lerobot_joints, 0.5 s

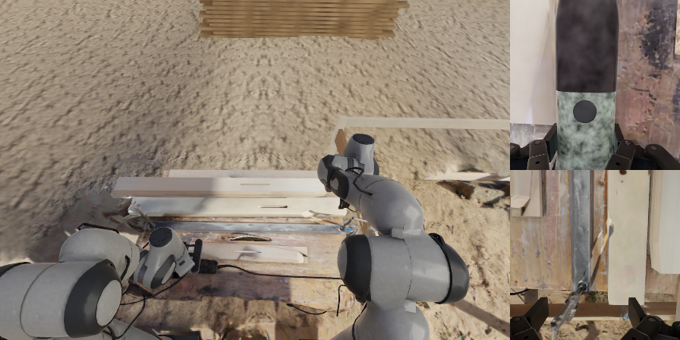R joints 16 8 -23 -119 3 125 -101, 558 -374 213, -1 0 -100, 100 2 -1, 88. L joints -17 -7 15 -174 17 172 71, 318 264 48, 8 0 -100, -100 2 -8, 60. Camera -53 -33 1150, 63 1 -78, 3 -100 1
{"right_j1.pos": 15.5, "right_j2.pos": 7.6, "right_j3.pos": -23.1, "right_j4.pos": -119.2, "right_j5.pos": 2.5, "right_j6.pos": 125.4, "right_j7.pos": -101.1, "right_grip.pos": 100, "left_j1.pos": -17.4, "left_j2.pos": -6.5, "left_j3.pos": 15.0, "left_j4.pos": -173.8, "left_j5.pos": 17.4, "left_j6.pos": 172.5, "left_j7.pos": 70.5, "left_grip.pos": 68}

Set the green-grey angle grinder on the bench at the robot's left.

{"right_j1.pos": 15.5, "right_j2.pos": 7.6, "right_j3.pos": -23.1, "right_j4.pos": -119.2, "right_j5.pos": 2.5, "right_j6.pos": 125.4, "right_j7.pos": -101.1, "right_grip.pos": 100, "left_j1.pos": -17.1, "left_j2.pos": -4.0, "left_j3.pos": 15.0, "left_j4.pos": -173.5, "left_j5.pos": 17.7, "left_j6.pos": 175.2, "left_j7.pos": 70.4, "left_grip.pos": 22}
